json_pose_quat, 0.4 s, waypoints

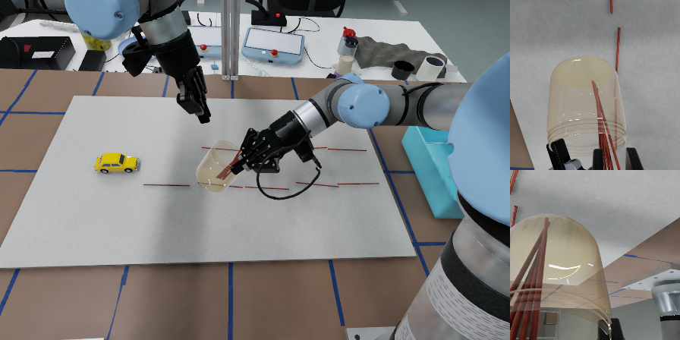R 429 -16 170, -33 80 -50, -92 -38 0, 4. L 507 56 259, -14 -31 -94, 99 -10 -12, 18. Camera 4 2 711, 61 -9 -79, -5 -100 7
{"right": {"position": [0.429, -0.016, 0.170], "rotation": [0.277, -0.719, 0.482, 0.417], "gripper": 0.004}, "left": {"position": [0.507, 0.056, 0.259], "rotation": [0.065, 0.726, 0.666, -0.160], "gripper": 0.018}}

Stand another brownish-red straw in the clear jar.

{"right": {"position": [0.343, -0.129, 0.187], "rotation": [0.325, -0.653, 0.569, 0.380], "gripper": 0.000}, "left": {"position": [0.508, 0.055, 0.263], "rotation": [0.069, 0.727, 0.665, -0.156]}}
